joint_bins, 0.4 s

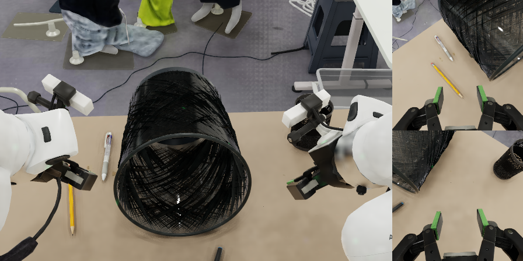R joints 15 -17 11 -158 1 179 -6, 472 -181 137, 56 23 -80, 55 -82 15, 57. L joints -22 -22 0 -158 -1 174 14, 479 216 167, 56 -24 -79, -53 -84 -12, 57. Camera -139 42 799, 74 -4 -67, -5 -100 0

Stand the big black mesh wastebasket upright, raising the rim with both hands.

76 119 201 126 128 147 177 178 155 112 85 119 130 141 92 177
